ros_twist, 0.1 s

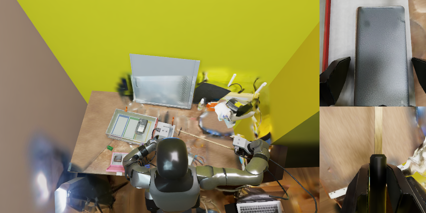R 160 -373 111, 15 31 -94, 90 -44 0, 18. L 284 23 22, 56 -18 -81, -31 -95 0, 81. Camera -143 41 1156, 50 1 -87, -3 -100 -2

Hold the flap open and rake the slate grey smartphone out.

right_twist: {linear: {x: 0.000, y: 0.000, z: 0.000}, angular: {x: 0.00, y: 0.00, z: 0.00}}
right_gripper: {position: 0.000}
left_twist: {linear: {x: 0.001, y: -0.002, z: -0.011}, angular: {x: 0.00, y: 0.00, z: 0.00}}
left_gripper: {position: 0.082}
